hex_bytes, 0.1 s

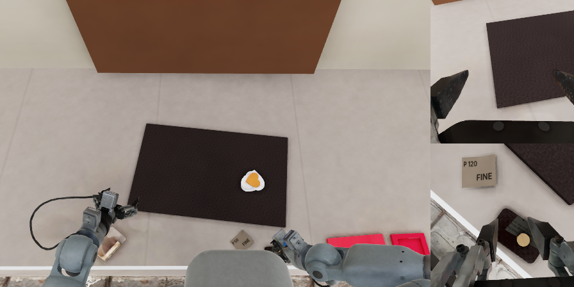R 206 1294 279, -29 90 32, 73 0 68, 39. L -300 1162 433, 21 58 79, 96 3 -28, 101. Camera 1353, 0 88 47, 100 0 0

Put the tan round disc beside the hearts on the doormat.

7CA8247F3800800800A00800800800800800800000
